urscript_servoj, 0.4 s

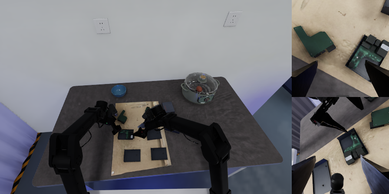R joints 33 116 83 -16 -44 -6, 358 63 96, -1 84 -54, 80 -32 -50, 85. L joints -5 110 84 -42 22 51, 431 189 59, 24 -42 -87, -87 -49 0, 87. Camera -43 28 837, 67 -3 -74, -6 -100 -1
servoj([0.5768, 2.0182, 1.4416, -0.2819, -0.7656, -0.1034]) # right
rq_move(16) # right
servoj([-0.0943, 1.9175, 1.4613, -0.7294, 0.3884, 0.8838]) # left
rq_move(10) # left

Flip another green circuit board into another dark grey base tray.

servoj([0.5527, 1.9132, 1.1633, 0.2305, -0.8505, 0.3744]) # right
rq_move(13) # right
servoj([-0.1756, 1.9370, 1.4939, -0.6247, 0.1797, 0.4989]) # left
rq_move(9) # left
